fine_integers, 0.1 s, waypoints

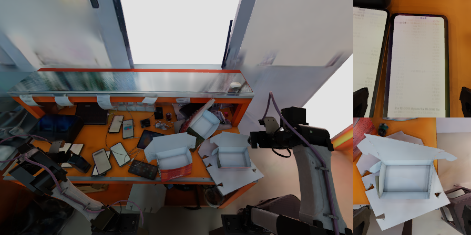R 274 -354 311, 50 0 -87, 0 -100 -1, 90. L 325 706 54, 56 3 -83, 8 -100 2, 89. Camera -74 18 846, 67 1 -74, 1 -100 0
27398,-35407,31143,-30311,38,-8081,8960,32501,70551,5404,-29959,-1284,-9188,8930

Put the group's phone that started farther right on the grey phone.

27394,-35404,31147,-30310,40,-8081,8960,32338,69717,3880,-29820,-739,-9874,8956
